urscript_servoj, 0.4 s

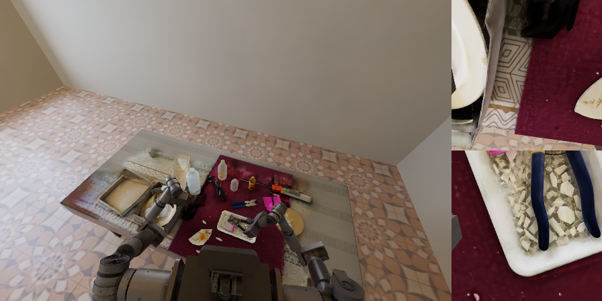R joints 139 -80 -121 -104 47 117 -3, 384 -126 133, 20 29 -94, 83 -56 0, 80. L joints -125 -84 124 -113 -33 135 -47, 451 329 171, 0 0 -100, -8 -100 0, 80. Camera -78 13 1263, 70 4 -71, 9 -100 3
servoj([2.4311, -1.3991, -2.1065, -1.8135, 0.8209, 2.0357, -0.0579]) # right
rq_move(0) # right
servoj([-2.1742, -1.4729, 2.1617, -1.9711, -0.5783, 2.3636, -0.8178]) # left
rq_move(0) # left

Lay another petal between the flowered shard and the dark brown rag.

servoj([2.4088, -1.2931, -1.9857, -1.8988, 0.9062, 2.1234, -0.0904]) # right
rq_move(3) # right
servoj([-2.1718, -1.4743, 2.1638, -1.9749, -0.5792, 2.3608, -0.8148]) # left
